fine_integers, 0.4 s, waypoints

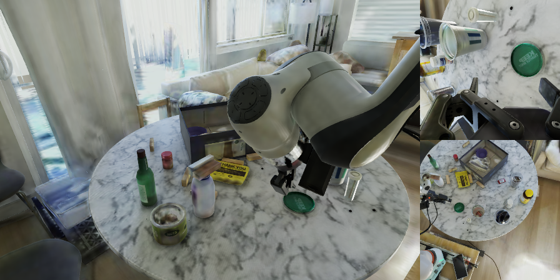R 402 22 142, 13 -70 -71, -13 69 -71, 88. Camera 121 506 497, 70 -54 -46, -62 -79 -2
40234,2188,14228,-2675,28219,-11729,8772

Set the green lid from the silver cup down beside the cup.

40412,2246,14128,-2669,28249,-11728,8800
